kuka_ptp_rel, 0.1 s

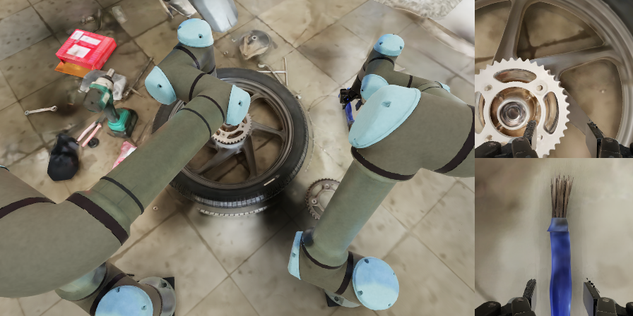R joints 61 -59 96 -127 -91 -19, 619 -491 41, 0 0 -100, 15 99 0, 49. L joints 53 -75 91 -104 -91 -55, 538 64 203, -5 2 -100, -33 94 3, 52. Camera 62 10 926, 40 -2 -92, -11 -99 -2

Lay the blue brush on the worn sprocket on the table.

R: PTP_REL {A1 0.00, A2 0.19, A3 0.14, A4 -0.35, A5 0.00, A6 0.00}
R: GRIP(49.6)
L: GRIP(52.1)
